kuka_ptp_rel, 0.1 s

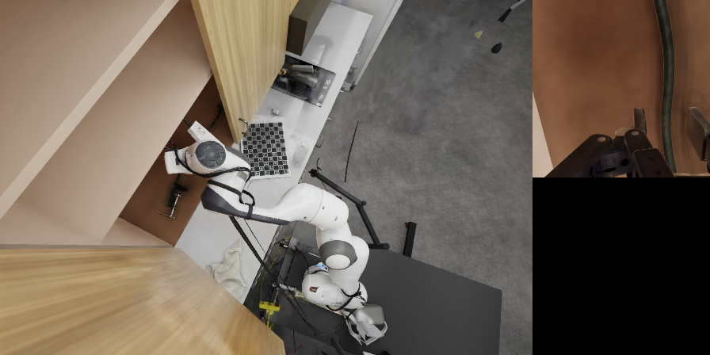R joints 102 -39 -90 -72 -43 109 -77, 700 -236 550, 55 -6 -84, -82 19 -55, 36. Camera 317 -65 1337, 10 -28 -96, -94 -35 0

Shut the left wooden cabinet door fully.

PTP_REL {A1 -2.34, A2 1.11, A3 2.56, A4 0.16, A5 1.02, A6 -2.54, A7 1.29}
GRIP(35.0)
